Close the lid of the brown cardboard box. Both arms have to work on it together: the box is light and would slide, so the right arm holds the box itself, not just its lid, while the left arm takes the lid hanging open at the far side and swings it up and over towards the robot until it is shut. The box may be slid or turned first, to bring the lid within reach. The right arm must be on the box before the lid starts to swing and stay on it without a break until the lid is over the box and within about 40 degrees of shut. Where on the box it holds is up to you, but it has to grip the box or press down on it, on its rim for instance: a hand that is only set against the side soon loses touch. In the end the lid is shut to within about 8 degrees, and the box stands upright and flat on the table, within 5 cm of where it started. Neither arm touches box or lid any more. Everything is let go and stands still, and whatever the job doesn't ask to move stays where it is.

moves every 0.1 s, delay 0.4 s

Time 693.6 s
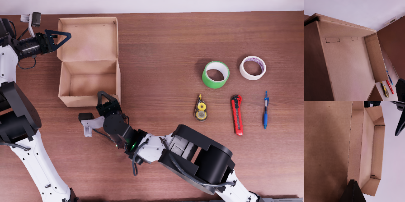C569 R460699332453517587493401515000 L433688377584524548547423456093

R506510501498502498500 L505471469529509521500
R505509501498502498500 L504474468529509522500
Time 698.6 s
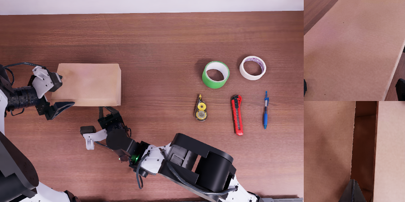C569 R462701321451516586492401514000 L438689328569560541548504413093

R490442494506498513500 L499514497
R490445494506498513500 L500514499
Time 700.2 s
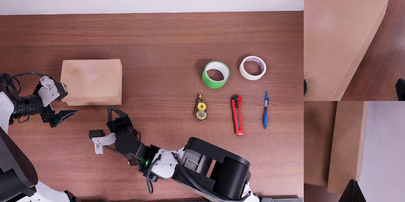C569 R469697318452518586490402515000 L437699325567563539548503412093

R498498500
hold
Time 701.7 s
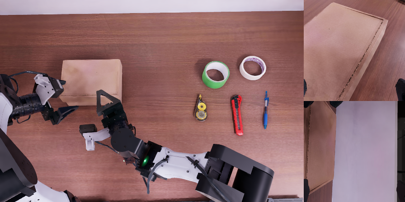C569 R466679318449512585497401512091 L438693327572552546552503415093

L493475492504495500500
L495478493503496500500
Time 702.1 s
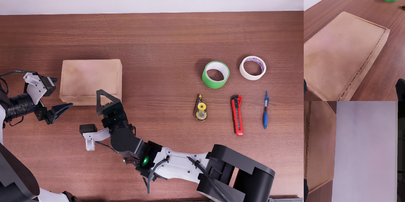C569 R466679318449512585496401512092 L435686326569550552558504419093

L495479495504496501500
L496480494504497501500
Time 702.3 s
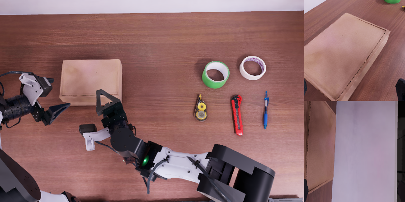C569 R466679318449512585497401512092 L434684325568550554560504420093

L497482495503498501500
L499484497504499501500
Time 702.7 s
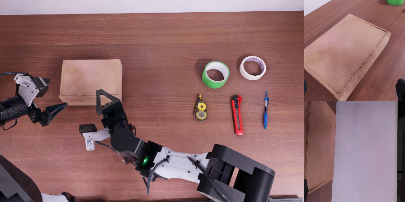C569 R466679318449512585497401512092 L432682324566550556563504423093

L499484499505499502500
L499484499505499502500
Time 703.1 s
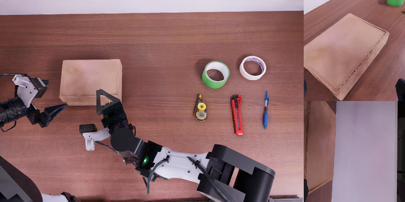C569 R466679318449512585497401512092 L432682323566550556564502423093

L499496501
L499497501
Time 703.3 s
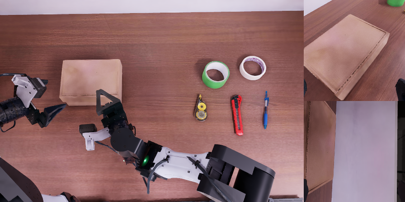C569 R466679318449512585497401512092 L432680322565550557564503424093

L499497501
L499497501
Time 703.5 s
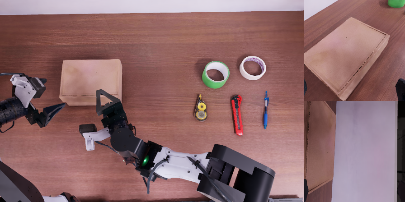C569 R466679318449512585497401512092 L432679322565549558565505424093

L499498501
hold
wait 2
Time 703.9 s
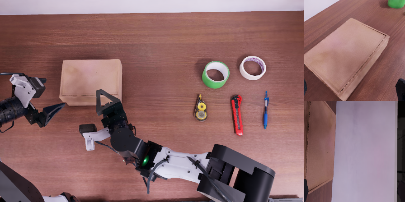C569 R466679318449512585497401512092 L432678322565549558565506424093

hold
hold
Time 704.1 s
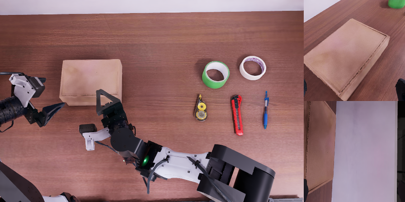C569 R466679318449512585497401512092 L432678323564549559565506424093

hold
hold
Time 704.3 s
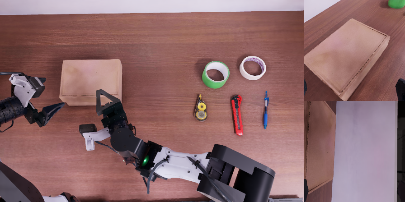C569 R466679318449512585497401512092 L432678323564549559564506424093

hold
hold
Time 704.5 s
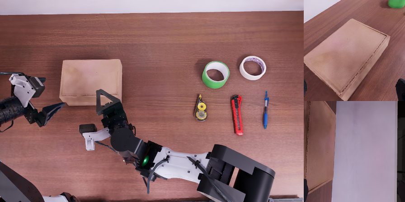C569 R466679318449512585497401512092 L432678323564549559564507424093

hold
hold
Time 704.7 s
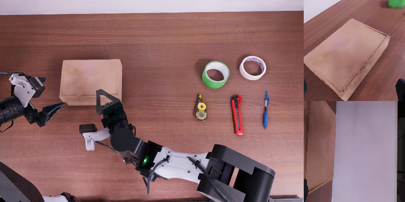C569 R466679318449512585497401512092 L432678323564549559564507424093

hold
hold
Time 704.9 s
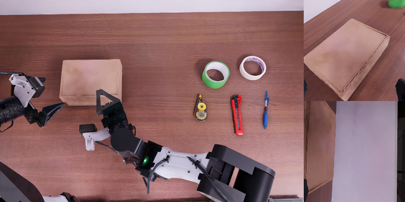C569 R466679318449512585497401512092 L432678323564549559564507424093

done
